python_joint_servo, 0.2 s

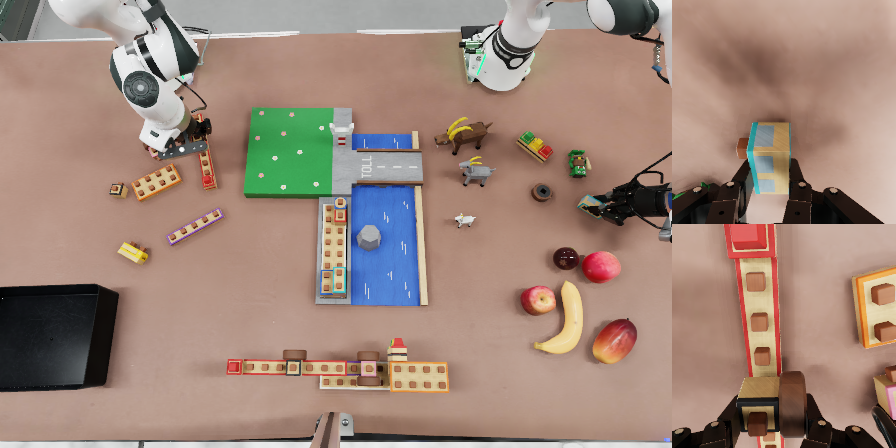R joints 47 -6 -20 -164 2 144 10, 243 -386 51, -25 -7 -97, 27 -96 0, 52. L joints -5 38 37 -109 -35 106 -3, 448 720 31, -30 -41 -86, 81 -59 0, 32. Camera 855 34 1047, -33 -1 -94, 0 100 -2
right.servo_j([0.820, -0.110, -0.357, -2.864, 0.043, 2.511, 0.178])
right.gripper.move(0.052)
left.servo_j([-0.090, 0.668, 0.639, -1.897, -0.605, 1.853, -0.045])
left.gripper.move(0.032)

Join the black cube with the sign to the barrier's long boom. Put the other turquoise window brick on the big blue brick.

right.servo_j([0.824, -0.095, -0.357, -2.860, 0.049, 2.519, 0.175])
right.gripper.move(0.012)
left.gripper.move(0.000)
